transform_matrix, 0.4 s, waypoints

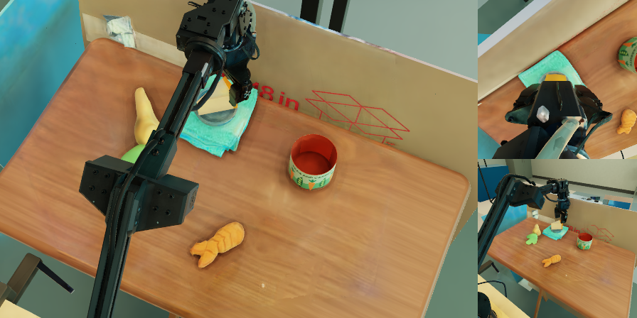R 467 59 78, -1 0 -100, -53 -85 1, 50. Camera 20 -173 847, 40 19 -90, 43 -90 0
matrix: 0.851 -0.525 -0.011 0.467 -0.525 -0.851 -0.001 0.059 -0.009 0.006 -1.000 0.078; gripper: 0.050

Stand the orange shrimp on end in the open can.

matrix: 0.855 -0.518 0.008 0.326 -0.518 -0.856 -0.004 -0.016 0.008 -0.001 -1.000 0.071; gripper: 0.051
